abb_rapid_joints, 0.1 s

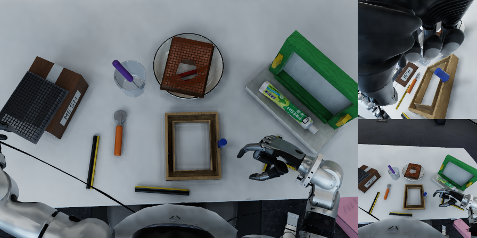R joints 14 -39 -14 2 18 -36 71, 177 -151 119, -43 82 -37, -85 -51 -15, 42, tips 4 -66 139, 3 -122 137, 13 -74 87, 27 -78 83, 40 -81 75. L joints -62 79 -73 43 1 77 -92, 223 370 146, 19 -72 -67, -24 63 -74, 40, tips -6 69 135, -8 123 133, 5 79 82, 19 82 79, 34 82 75. Camera 61 -6 947, 25 1 -97, 4 -100 0
T_ROB_R: MoveAbsJ [13.6,-39.1,-13.6,1.6,17.9,-35.9,70.6], vmax, fine, tool0;
T_ROB_R: g_MoveTo 42.3;
T_ROB_R: Set_thumb [3.6,-65.8,138.8];
T_ROB_R: Set_index [2.6,-121.8,137.1];
T_ROB_R: Set_middle [13.1,-74.0,87.2];
T_ROB_R: Set_ring [26.8,-78.0,82.6];
T_ROB_R: Set_little [39.8,-80.9,74.6];
T_ROB_L: MoveAbsJ [-62.3,78.9,-73.4,42.7,0.6,76.7,-91.9], vmax, fine, tool0;
T_ROB_L: g_MoveTo 40.4;
T_ROB_L: Set_thumb [-6.2,69.1,135.2];
T_ROB_L: Set_index [-7.6,123.2,133.3];
T_ROB_L: Set_middle [5.0,78.8,82.1];
T_ROB_L: Set_ring [19.4,82.4,79.2];
T_ROB_L: Set_little [33.9,82.5,75.2];

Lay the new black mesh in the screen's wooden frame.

T_ROB_R: g_MoveTo 46.3;
T_ROB_R: Set_thumb [3.8,-66.3,138.6];
T_ROB_R: Set_index [2.7,-121.3,137.1];
T_ROB_L: MoveAbsJ [-51.4,80.9,-63.2,51.8,-11.9,75.1,-90.6], vmax, fine, tool0;
T_ROB_L: g_MoveTo 45.3;
T_ROB_L: Set_thumb [-6.2,69.2,135.2];
T_ROB_L: Set_index [-7.4,122.4,133.3];
